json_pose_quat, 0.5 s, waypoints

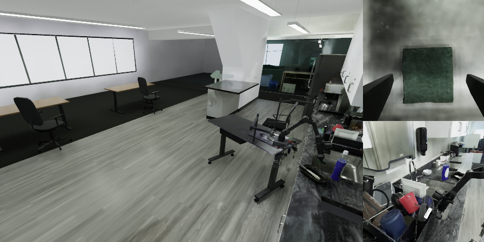R 424 1 48, 34 0 -94, 1 -100 1, 85. Camera 208 -2235 1180, -56 73 -38, 79 61 0
{"arm": {"position": [0.424, 0.001, 0.048], "rotation": [0.003, 0.985, 0.004, 0.174], "gripper": 0.085}}

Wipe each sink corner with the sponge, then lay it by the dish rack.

{"arm": {"position": [0.424, 0.002, 0.018], "rotation": [0.003, 0.985, 0.004, 0.172], "gripper": 0.086}}
